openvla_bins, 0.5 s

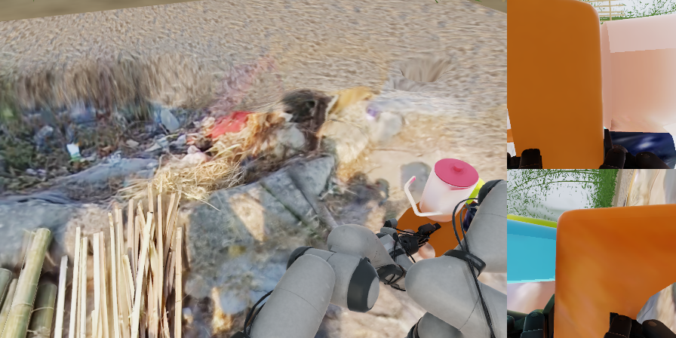R 826 218 1239, -46 -62 64, 7 69 72, 48. L 669 226 1243, 90 -34 28, -3 -69 -73, 48. Camera 1233, 0 -75 -66

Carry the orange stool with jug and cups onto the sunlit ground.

128 128 128 128 128 128 24 128 128 128 128 128 128 22
